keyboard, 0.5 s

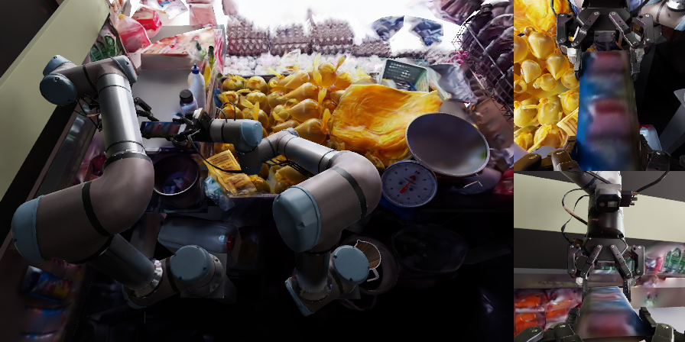R -310 659 575, -94 23 26, 25 -10 96, 65. L -392 682 597, 62 78 -9, -25 9 -96, 64. Camera 1177, -2 85 52, 100 3 0

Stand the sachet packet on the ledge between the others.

R> z20 L> x40
